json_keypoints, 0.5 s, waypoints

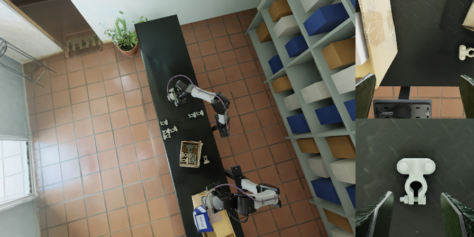R 312 -514 66, 56 7 -82, 11 -99 -1, 49. L 277 175 329, 52 1 -85, -1 -100 -1, 87. Camera 411 -145 1331, -4 -17 -98, -97 25 0
{"right": {"points": [244.9, -522.6, 164.6, 308.5, -479.8, 66.1, 316.4, -548.3, 65.5]}, "left": {"points": [214.2, 174.4, 430.9, 276.2, 121.6, 327.8, 277.4, 228.6, 329.3]}}

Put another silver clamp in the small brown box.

{"right": {"points": [243.4, -521.9, 121.0, 306.5, -478.1, 22.4, 314.5, -547.7, 21.4]}, "left": {"points": [214.1, 174.5, 431.0, 276.2, 121.8, 327.9, 277.3, 228.8, 329.4]}}
